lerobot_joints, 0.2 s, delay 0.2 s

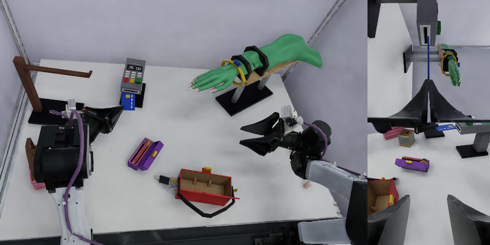R joints -6 79 31 51 -77 5, 300 -167 205, 31 95 3, 95 -31 -1, 50. L joints 4 117 37 80 30 -92, 451 224 127, 90 -43 0, 0 1 100, 2. Camera -118 200 859, 56 -21 -80, -11 -98 18
{"right_j1.pos": -5.6, "right_j2.pos": 78.8, "right_j3.pos": 30.9, "right_j4.pos": 51.1, "right_j5.pos": -77.2, "right_j6.pos": 4.5, "right_grip.pos": 57, "left_j1.pos": 4.2, "left_j2.pos": 116.6, "left_j3.pos": 37.1, "left_j4.pos": 80.3, "left_j5.pos": 29.6, "left_j6.pos": -91.6, "left_grip.pos": 2}

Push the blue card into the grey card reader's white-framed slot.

{"right_j1.pos": -5.6, "right_j2.pos": 78.8, "right_j3.pos": 30.9, "right_j4.pos": 51.1, "right_j5.pos": -77.2, "right_j6.pos": 4.5, "right_grip.pos": 57, "left_j1.pos": 4.0, "left_j2.pos": 118.0, "left_j3.pos": 39.3, "left_j4.pos": 79.0, "left_j5.pos": 29.4, "left_j6.pos": -91.3, "left_grip.pos": 0}
